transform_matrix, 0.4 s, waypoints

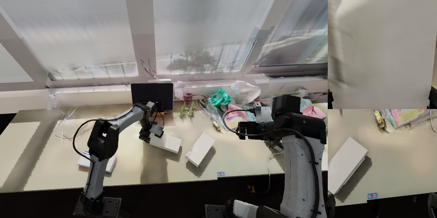R 270 -354 317, 47 1 -88, 2 -100 -1, 98. L 376 97 52, -7 -18 -98, -96 28 2, 85. Camera -63 -13 836, 65 4 -76, 6 -100 0
right matrix: 0.884 0.020 0.466 0.270 0.015 -1.000 0.015 -0.354 0.466 -0.006 -0.885 0.317; gripper: 0.098
left matrix: -0.273 -0.959 -0.070 0.376 -0.943 0.282 -0.177 0.097 0.190 0.017 -0.982 0.052; gripper: 0.085

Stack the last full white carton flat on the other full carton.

left matrix: -0.271 -0.959 -0.082 0.374 -0.942 0.281 -0.182 0.096 0.198 0.028 -0.980 0.123; gripper: 0.082
